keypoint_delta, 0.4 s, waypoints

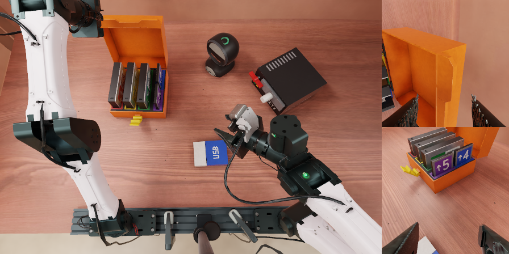R 78 589 198, -71 42 56, 62 2 78, 50. L -263 506 476, 3 81 58, 1 -58 81, 47. Camera 787, -2 95 31, 100 2 0

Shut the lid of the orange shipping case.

R500493496492493491493492502 L505500502499502497499497504
